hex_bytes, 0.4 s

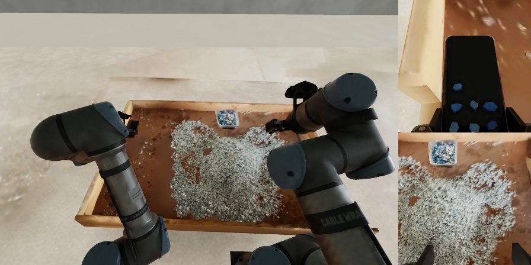R 296 474 437, 3 88 48, 100 -2 -2, 88. L -427 886 794, 3 82 57, 100 0 -5, 73. Camera 901, 1 74 67, 100 -1 0

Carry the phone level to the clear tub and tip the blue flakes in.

8008008008008008000009E59A955B7DF8078339FB
